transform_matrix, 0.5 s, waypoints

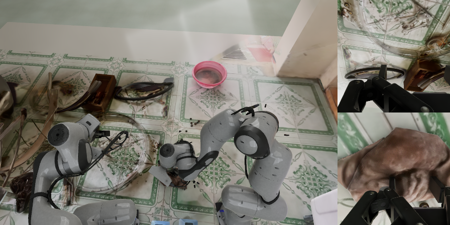R 255 32 39, 3 0 -100, 67 74 2, 58. L 351 363 392, 47 -2 -88, 1 100 -1, 88. Camera -125 32 1241, 56 -2 -83, -8 -100 -2
right matrix: -0.745 0.667 0.032 0.255 0.667 0.745 0.003 0.032 -0.022 0.023 -0.999 0.039; gripper: 0.058
left matrix: -0.885 0.008 0.466 0.351 0.000 1.000 -0.017 0.363 -0.466 -0.015 -0.885 0.392; gripper: 0.088

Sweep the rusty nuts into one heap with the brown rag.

right matrix: -0.742 0.670 -0.001 0.249 0.670 0.742 0.009 0.028 0.007 0.006 -1.000 0.027
